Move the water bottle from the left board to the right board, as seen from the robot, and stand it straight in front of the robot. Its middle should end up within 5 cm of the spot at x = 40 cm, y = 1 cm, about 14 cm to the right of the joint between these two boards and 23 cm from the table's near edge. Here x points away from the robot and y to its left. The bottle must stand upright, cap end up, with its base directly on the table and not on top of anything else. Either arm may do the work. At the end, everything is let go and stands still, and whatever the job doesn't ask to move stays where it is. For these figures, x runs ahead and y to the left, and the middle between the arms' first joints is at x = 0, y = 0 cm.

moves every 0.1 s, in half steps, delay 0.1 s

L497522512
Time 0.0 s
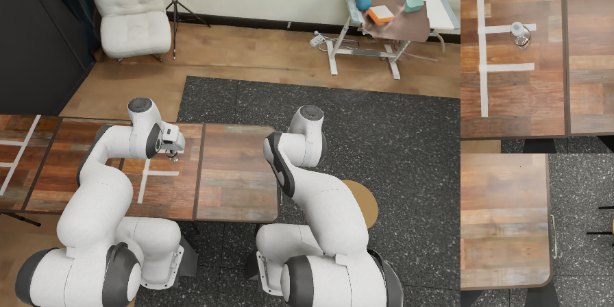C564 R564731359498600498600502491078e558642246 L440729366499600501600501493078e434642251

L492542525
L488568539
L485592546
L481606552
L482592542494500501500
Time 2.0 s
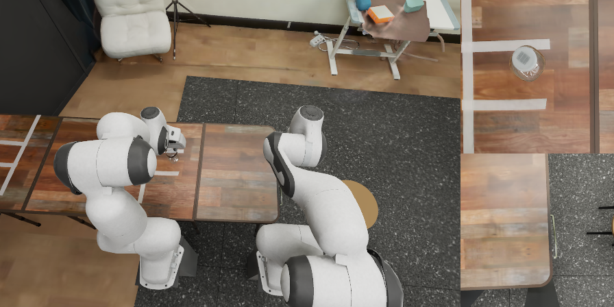C564 R564731359498600498600502491078e558642246 L432775393500600501600500494078e434640312

L483576546
L486562536
L487554529498500498500
L489544525
L490540523
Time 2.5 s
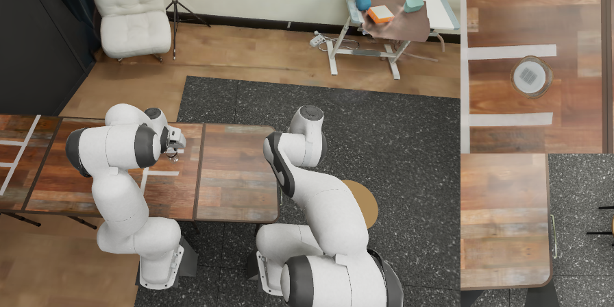C564 R564731359498600498600502491078e558642246 L430785399499600500600501494078e434646325

L494536521
L496534521
L496534519
L496534519
L496534517
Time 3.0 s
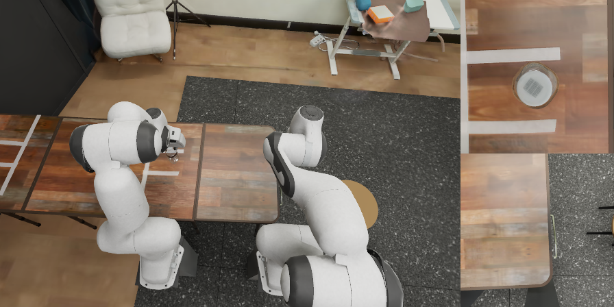C564 R564731359498600498600502491078e558642246 L429789401499600500600501494078e433649329

L497530514
L499524510
L499520508
L499516506
L499514506
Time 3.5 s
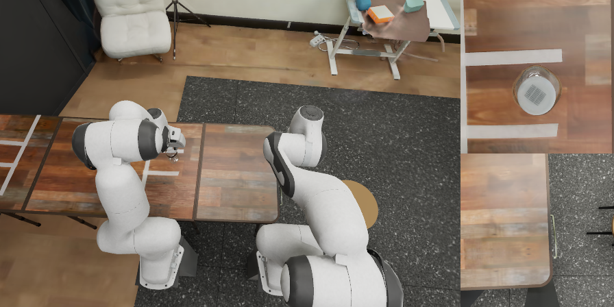C564 R564731359498600498600502491078e558642246 L429791402499600500600501494078e433651331

L499514506
L499514506
L500514504
L500512504
L502508502
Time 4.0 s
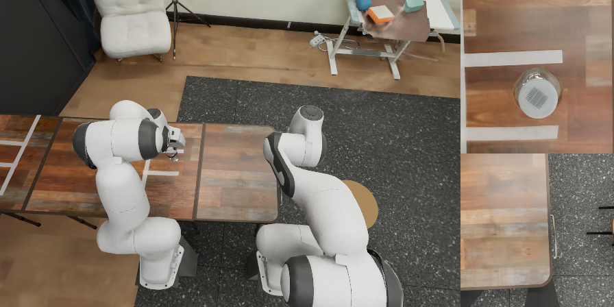C564 R564731359498600498600502491078e558642246 L429792403500600500600500494078e433651332

L502502502
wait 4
L502516520
L504528536
L502534540
L502544536
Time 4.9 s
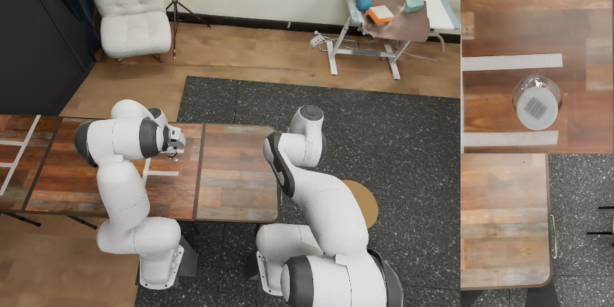C564 R564731359498600498600502491078e558642246 L429794406500600500600500494078e433654335

L501546528
L500544520
L500538516
L501530512
L501518510
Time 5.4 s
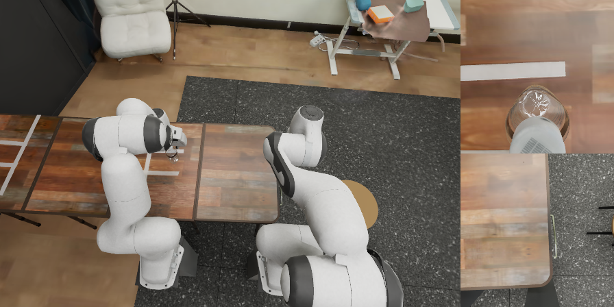C564 R564731359498600498600502491078e558642246 L429801409500600500600500494078e433659341

L501516508500498500495
L501514506500498500495
L501516506502498500491
L500518504502498502493
L500514504500498502495
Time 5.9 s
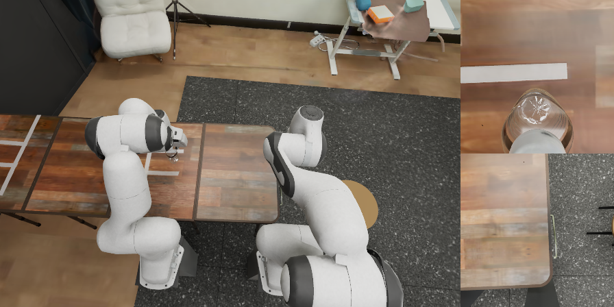C564 R564731359498600498600502491078e558642246 L429804410500600500600500494056e433661344

L500508504500500500507
L500504504
L500500504
hold
hold
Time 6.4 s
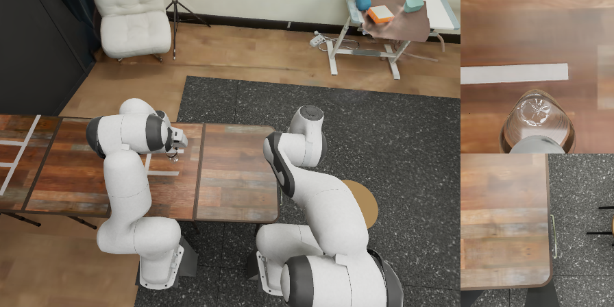C564 R564731359498600498600502491078e558642246 L429806410500600500600500494062e433663345

L500500502500500502495
L500500502500500502495
L500500502500500502491
L500500500500500500491
L500500500500500500491
L500500500500500500491
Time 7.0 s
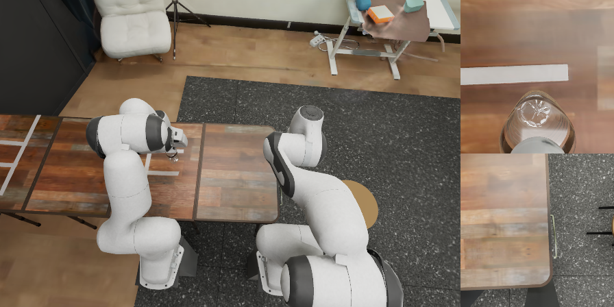C564 R564731359498600498600502491078e558642246 L429805410500600500600500494040e433663345

L500500500500500500491
L500500500500500500491
L500500500500500500491
L500500500500500500495
L500500500500500500495
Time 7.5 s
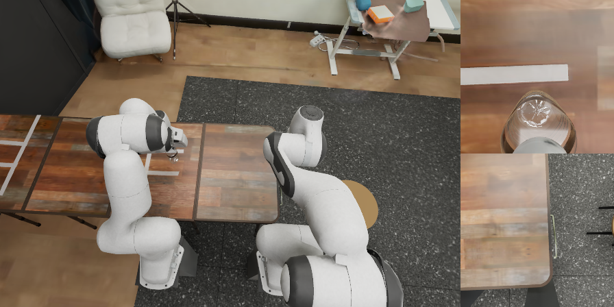C564 R564731359498600498600502491078e558642246 L429805411500600500600500494032e433662345

L500482500500500500495
L500464500500500500506
L512438495
L523410490
L521414486
L516428482
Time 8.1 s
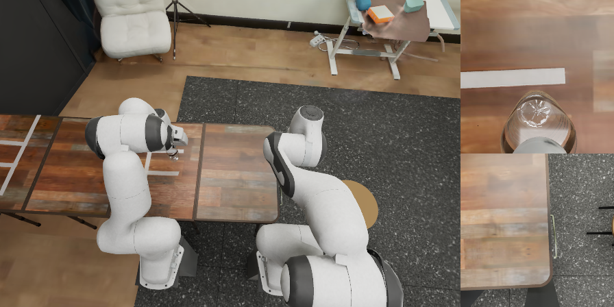C564 R564731359498600498600502491078e558642246 L431801412501600501600499494033e433661343

L510450477
L507468473
L507476473
L506476477
L506476479
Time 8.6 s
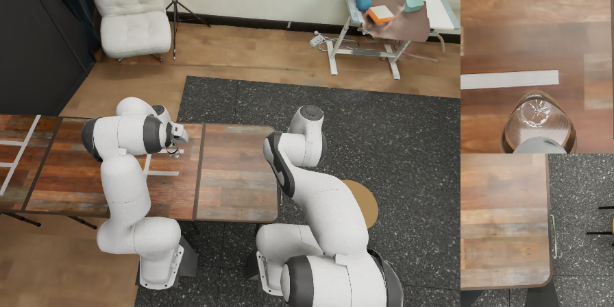C564 R564731359498600498600502491078e558642246 L431797412501600501600499493033e433657340

L506474481
L506474481
L506474481
L506474481
L506474481
L506476483
L503478486
L499486490
L495492494
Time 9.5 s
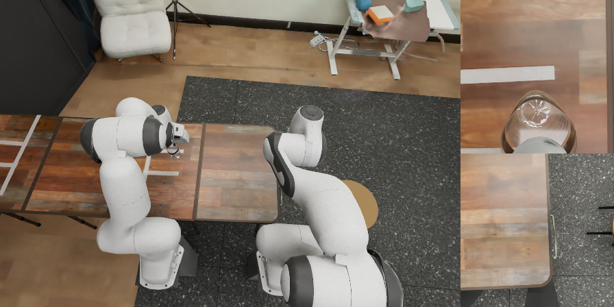C564 R564731359498600498600502491078e558642246 L433795410501600500600499494033e434656338

L494498497
L494500499
L496500500
L496500500
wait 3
L517500492
L539500484
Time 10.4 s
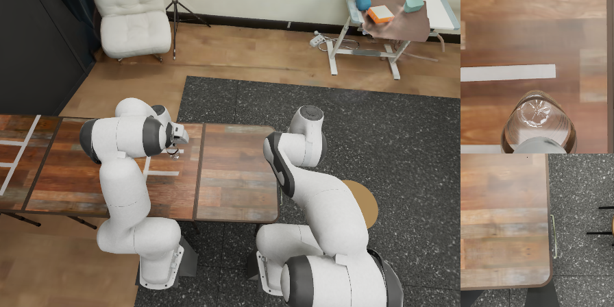C564 R564731359498600498600502491078e558642246 L432794409501600500600499495033e435655337

L566500473
L583498465
L587496463
L587496463
L585496463
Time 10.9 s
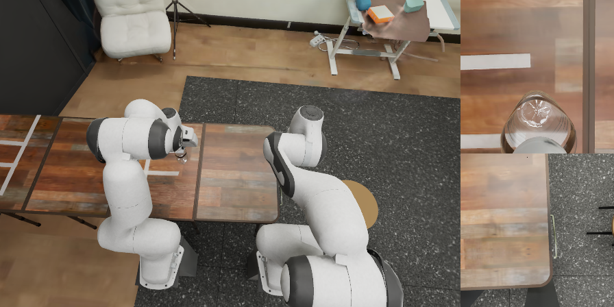C564 R564731359498600498600502491078e558642246 L445795404501600498600499495033e440654335

L581496466
L583496465
L585496465
L583496467
L585498467
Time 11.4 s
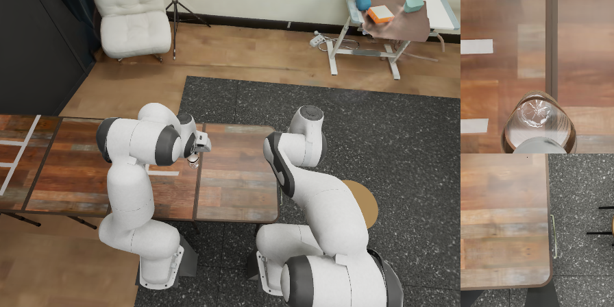C564 R564731359498600498600502491078e558642246 L463795396500600498600500495033e447652332

L585498467
L585498467
L587498467
L587498467
L585498467
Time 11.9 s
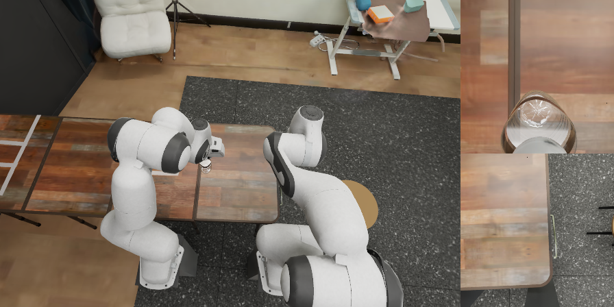C564 R564731359498600498600502491078e558642246 L480795390500600498600500496033e454652329

L585502467
L585506469
L570508477
L561522484
L549532491
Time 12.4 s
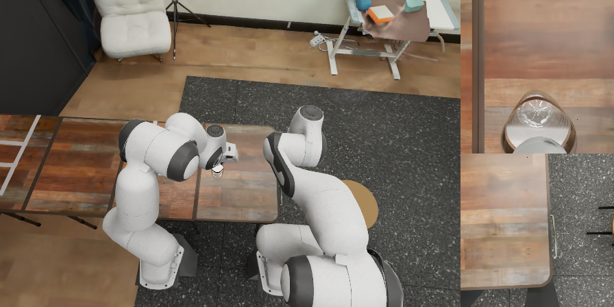C564 R564731359498600498600502491078e558642246 L494795382500600498600500495033e460652326

L540538498
L530548503
L523554508
L517552512
L516550516
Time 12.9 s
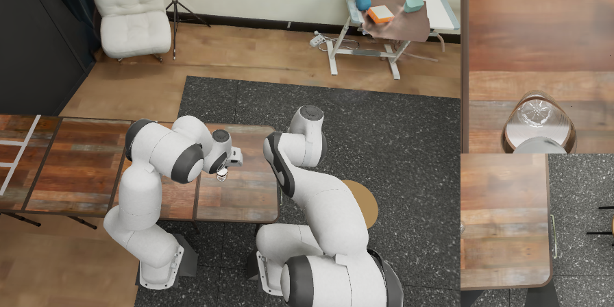C564 R564731359498600498600502491078e558642246 L498798380500600499600500495033e463654327

L516546518
L516544518
L516536516
L516536516
L516536516
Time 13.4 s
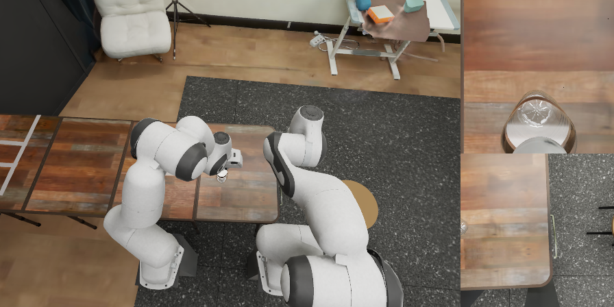C564 R564731359498600498600502491078e558642246 L498802380500600499600500495033e465656329

L516534516
L516530514
L516528514
L516524514
L516524514
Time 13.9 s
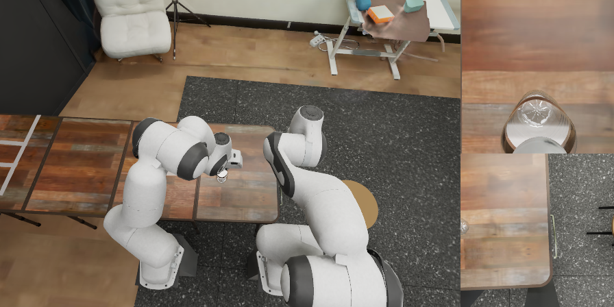C564 R564731359498600498600502491078e558642246 L498803380500600499600500495033e466657330

L516524514
L516524514
L516524514
L514524515
L513522513
L509518509
L507512505
L504506504
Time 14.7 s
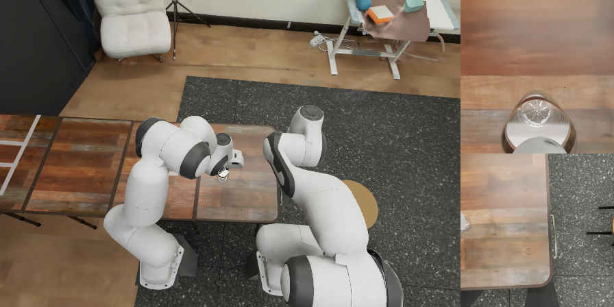C564 R564731359498600498600502491078e558642246 L499805381500600500600500495033e467659332

L502504504
L502504504
L502504504
L502504504
L502504504
L502504504
L502504502
L502504502
L500504502
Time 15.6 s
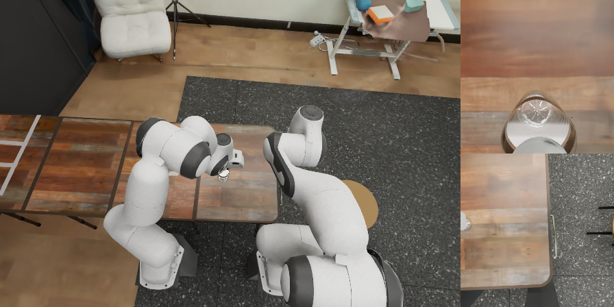C564 R564731359498600498600502491078e558642246 L500805382500600500600500494033e467659332

L498504502
L498504500
L498504500500498500519
L498504500500498500519
L498504500500500500513
L498504500
L498504498
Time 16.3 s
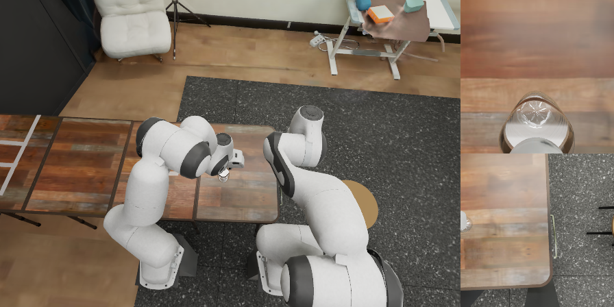C564 R564731359498600498600502491078e558642246 L500805382500600501600500495050e467660332

L498504498
L496506498
L496506498
L496480498498500500518
L496454498498500500518
L495410490498500500521
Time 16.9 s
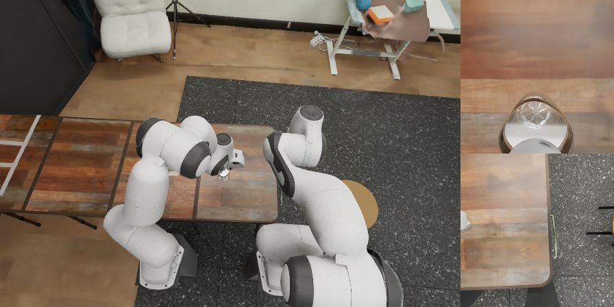C564 R564731359498600498600502491078e558642246 L500805382500600501600500495063e466659331

L494368481498500502510
L490352459498500502507
L483350435
L479392432
L478434438
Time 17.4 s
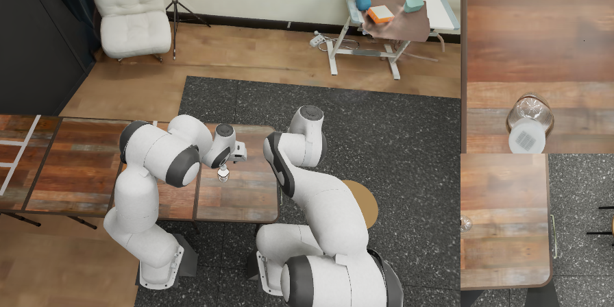C564 R564731359498600498600502491078e558642246 L502787382501600501600499495078e460650322

L479470452
L482492466
L487498473
L490496477
L490496477
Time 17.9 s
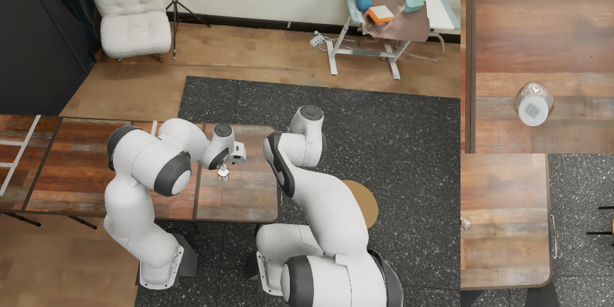C564 R564731359498600498600502491078e558642246 L501782378501600501600499495078e456645315

L490496477
L492494479
L492492483
L492492485
L492492485
L492492485
L492492485
L492492485
L493490487
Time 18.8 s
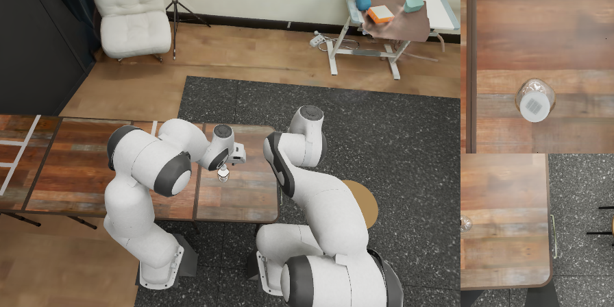C564 R564731359498600498600502491078e558642246 L500782377500600501600500495078e456645315

L495490490
L495490494
L496494498
L496496498
L496496498
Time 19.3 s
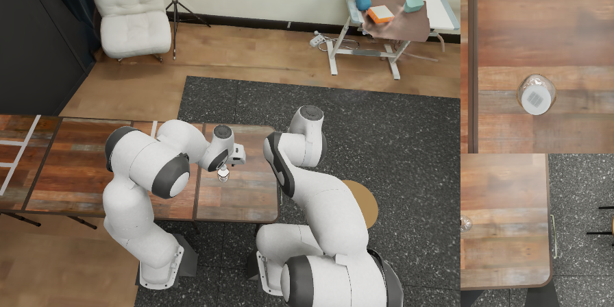C564 R564731359498600498600502491078e558642246 L500781376500600500600500495078e456644314

L496496500
L498496500
L498496500
L498496500
L498496500
L496496500
L498498500
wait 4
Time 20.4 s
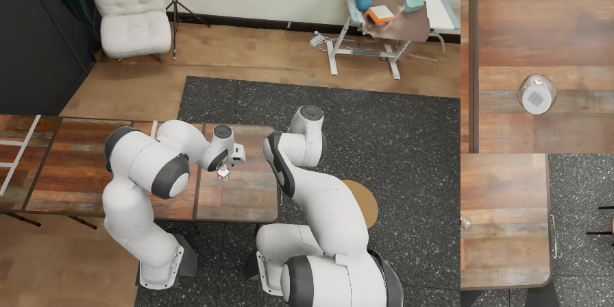C564 R564731359498600498600502491078e558642246 L500781376500600500600500495078e456644314

hold
hold
hold
hold
hold
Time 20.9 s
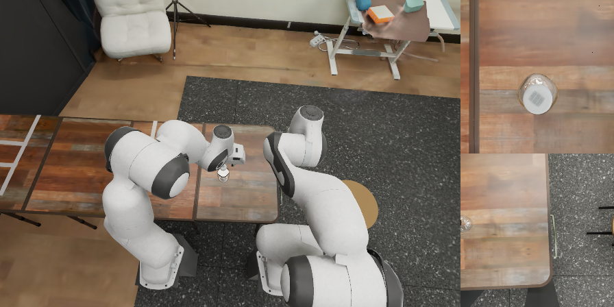C564 R564731359498600498600502491078e558642246 L500781376500600500600500495078e456644314

hold
hold
hold
hold
hold
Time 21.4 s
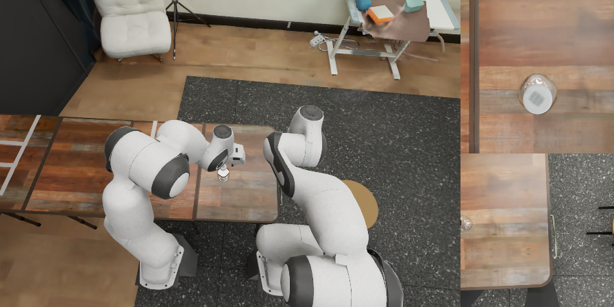C564 R564731359498600498600502491078e558642246 L500781376500600500600500495078e456644314

done
